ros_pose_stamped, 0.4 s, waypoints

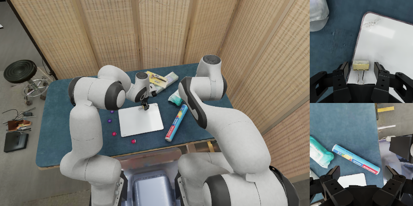R 337 -252 327, 3 -3 -100, -100 0 -3, 85. L 512 46 29, 0 0 -100, -90 -43 0, 50. Camera -193 -12 1140, 55 -2 -84, -2 -100 1
right_pose: {position: {x: 0.3369, y: -0.2525, z: 0.3271}, orientation: {x: -0.708, y: 0.706, z: -0.020, w: 0.002}}
right_gripper: {position: 0.0849}
left_pose: {position: {x: 0.5121, y: 0.0464, z: 0.0293}, orientation: {x: -0.845, y: 0.534, z: 0.002, w: 0.001}}
left_gripper: {position: 0.0495}

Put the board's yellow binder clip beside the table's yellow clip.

left_pose: {position: {x: 0.5131, y: 0.0455, z: 0.0270}, orientation: {x: -0.845, y: 0.534, z: 0.002, w: 0.001}}
left_gripper: {position: 0.0004}
